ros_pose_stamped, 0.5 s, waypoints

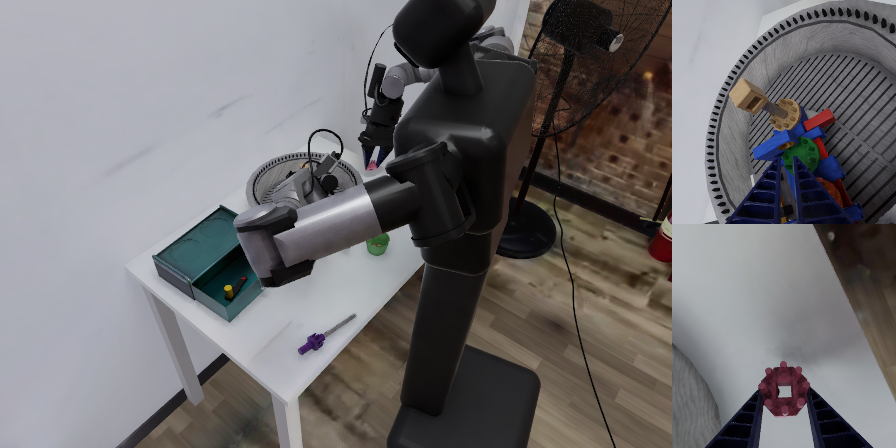R 319 -364 45, 17 20 -97, -65 -71 -26, 36. L 384 -52 153, 41 -71 -58, -84 -4 -54, 13. Camera -151 858 1044, 31 -65 -70, -90 -44 1
right_pose: {position: {x: 0.3190, y: -0.3638, z: 0.0445}, orientation: {x: -0.924, y: 0.359, z: -0.044, w: 0.124}}
right_gripper: {position: 0.0357}
left_pose: {position: {x: 0.3844, y: -0.0520, z: 0.1533}, orientation: {x: 0.562, y: -0.688, z: 0.452, w: 0.074}}
left_gripper: {position: 0.0126}

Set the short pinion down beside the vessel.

right_pose: {position: {x: 0.2827, y: -0.3453, z: 0.0480}, orientation: {x: -0.866, y: 0.463, z: 0.097, w: 0.160}}
right_gripper: {position: 0.0000}
left_pose: {position: {x: 0.3843, y: -0.0520, z: 0.1531}, orientation: {x: 0.562, y: -0.689, z: 0.452, w: 0.074}}
left_gripper: {position: 0.0118}
